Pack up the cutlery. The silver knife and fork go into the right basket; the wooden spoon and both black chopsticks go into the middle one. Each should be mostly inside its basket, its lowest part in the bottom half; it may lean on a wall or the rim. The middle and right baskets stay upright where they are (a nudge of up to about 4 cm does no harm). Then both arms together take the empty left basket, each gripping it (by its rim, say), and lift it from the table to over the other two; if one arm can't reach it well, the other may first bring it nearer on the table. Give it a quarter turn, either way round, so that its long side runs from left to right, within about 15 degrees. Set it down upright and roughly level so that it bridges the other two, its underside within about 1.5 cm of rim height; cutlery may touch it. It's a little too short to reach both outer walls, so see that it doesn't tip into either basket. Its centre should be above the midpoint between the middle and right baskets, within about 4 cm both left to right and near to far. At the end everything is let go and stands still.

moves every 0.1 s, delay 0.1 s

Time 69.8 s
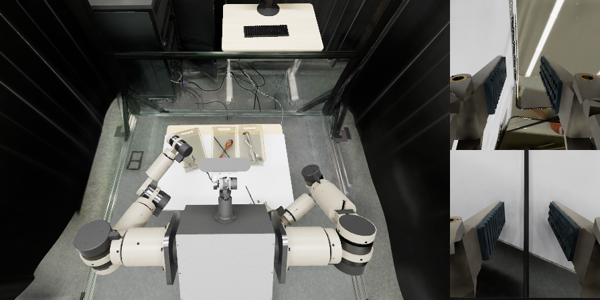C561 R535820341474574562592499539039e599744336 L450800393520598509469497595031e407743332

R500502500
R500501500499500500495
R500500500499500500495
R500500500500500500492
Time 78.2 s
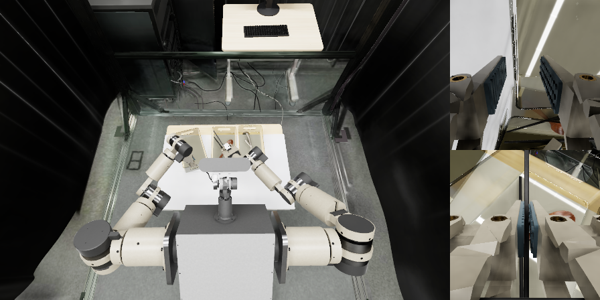C561 R491805426468564570584485552004e565741328 L450800393520598509469497595031e407743332

R500513500
R500513500
R499513500
R499509500
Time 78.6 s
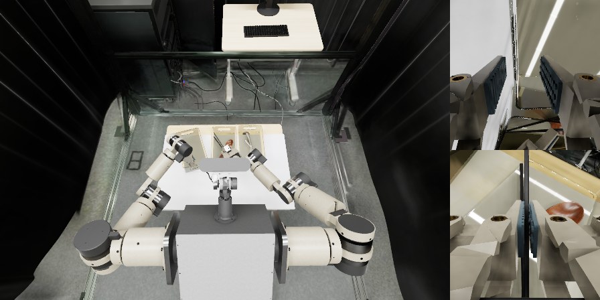C561 R491811426468564570584485552004e562739328 L450800393520598509469497595031e407743332

R499506499
R500503500500500500523
R500502499500500500523
R500501499500500500517
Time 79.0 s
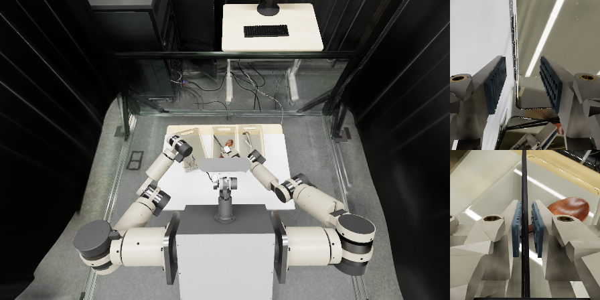C561 R490813426468564570584485552016e560736328 L450800393520598509469497595031e407743332

hold
hold
hold
hold
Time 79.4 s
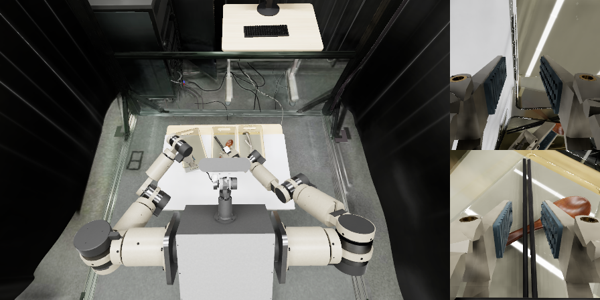C561 R490813426468564570584485552026e560737328 L450800393520598509469497595031e407743332

R500494500
R500488500
R500485501
R500486501
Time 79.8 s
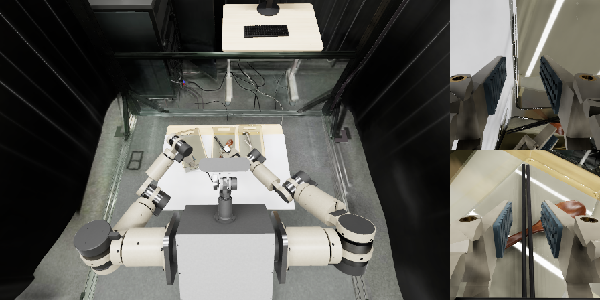C561 R490810426468564570585486551026e563738329 L450800393520598509469497595031e407743332

R500487500
R500487500
R500488500
R500489500
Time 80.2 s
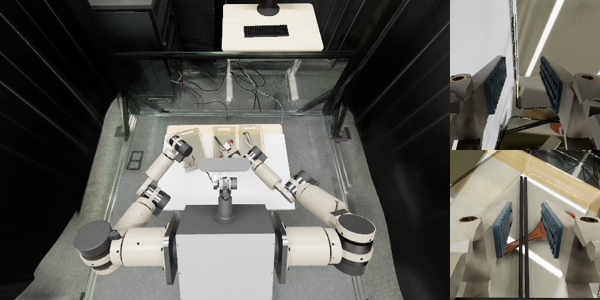C561 R490804426468564570585486551026e566740329 L450800393520598509469497595031e407743332

R500490500
R500490500
R500489500
R500489500
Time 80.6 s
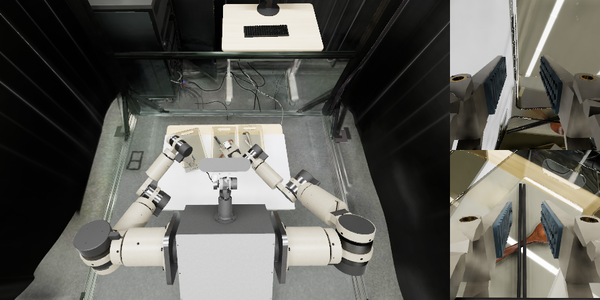C561 R490799426468564570585486551026e567740330 L450800393520598509469497595031e407743332

R500494500
hold
hold
hold
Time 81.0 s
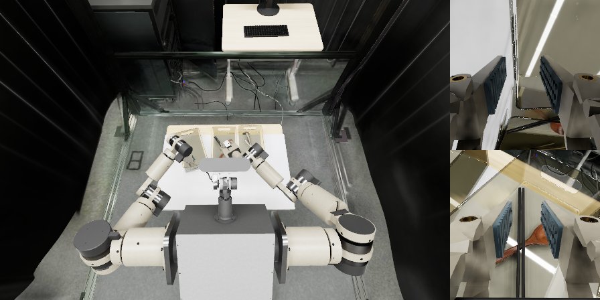C561 R490797426468564570585486551026e568740330 L450800393520598509469497595031e407744332

L501503498
L502506497
L503507496
L503507496
L502510498
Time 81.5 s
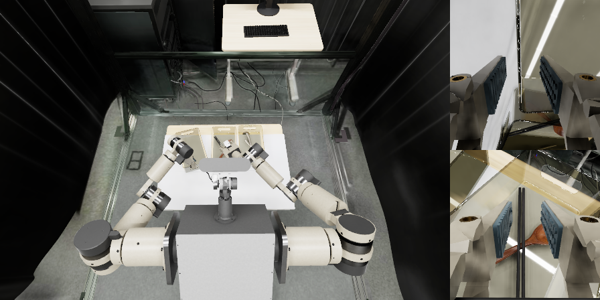C561 R490797426468564570585486551026e568740330 L451802392520598509469497595031e407745331

L500513499
L500514499
L500514500
L500508500500501500468
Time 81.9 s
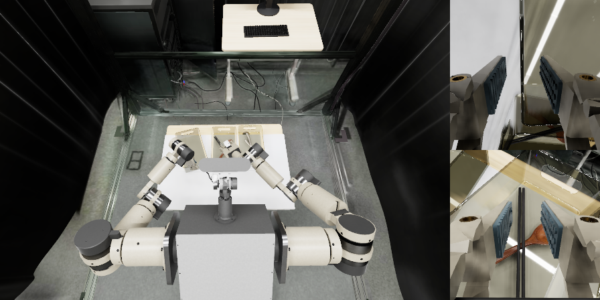C561 R490797426468564570585486551026e568740330 L452808392520598509469497595031e407747330

L500502499500501500468
L500500499501500500480
hold
hold
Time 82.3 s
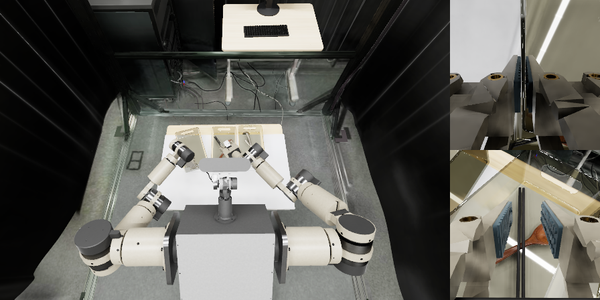C561 R490797426468564570585486551026e568740330 L452809392520598510470497595003e407748329

hold
R501499496499500500500 L498500495
R502499492498500500500 L496500489
R502500491498501500500 L496500487500499500497
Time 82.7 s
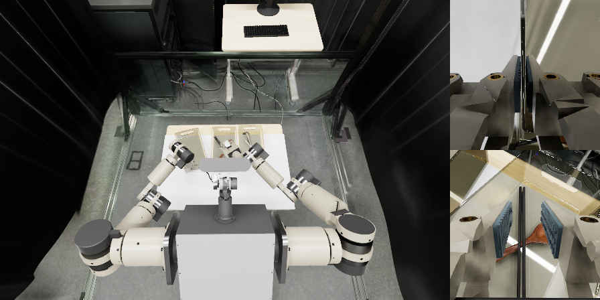C561 R491797425468565569584486552026e569741330 L451809390520598510470496595003e406750328

R502499492498501500500 L496499487
R502499492498500500500e507500503 L496499487500499499497
R502499492498500500500e507500503 L496500488
R503498493498500500500 L496500488
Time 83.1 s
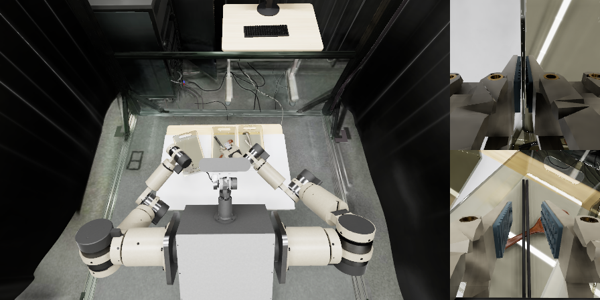C561 R492796421469567567585488552026e571742330 L449809384520597510469497595003e404754325

R502499492498500500500 L495500487
R502500491498501499500 L495500487
R502499491497501500500 L495501487
R502499491 L496501487e504510488
